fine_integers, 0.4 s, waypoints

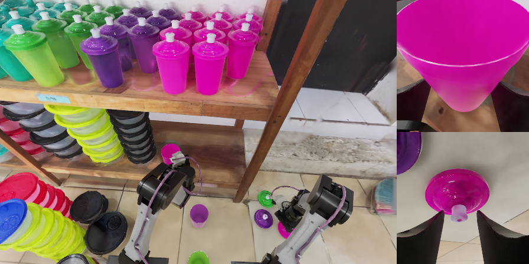R 212 -452 -155, 4 -9 -100, 51 -86 10, 49. L 442 163 33, 84 54 -7, 54 -84 -1, 87. Camera -55 33 849, 66 0 -75, 4 -100 3
21227,-45220,-15487,29368,8061,167,4882,44169,16326,3289,-19749,-5674,-18268,8700

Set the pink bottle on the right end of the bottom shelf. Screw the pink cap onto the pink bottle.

21240,-45238,-15482,29363,8065,170,4804,44494,15902,3163,-19992,-5382,-18375,8700
